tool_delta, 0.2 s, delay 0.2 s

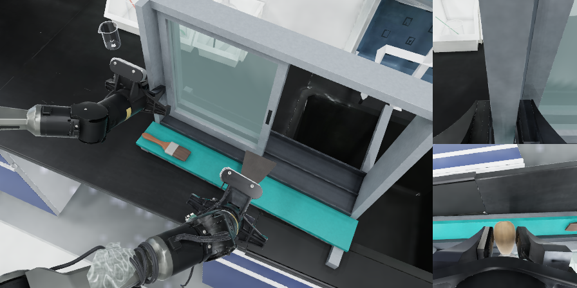R 58 691 266, 21 87 45, -87 -4 48, 26. L -122 649 567, 44 41 80, 88 0 -48, 15. Camera 817, 3 84 54, 100 -4 0

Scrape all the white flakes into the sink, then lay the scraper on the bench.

R516560513501500502474 L500500500500500500485
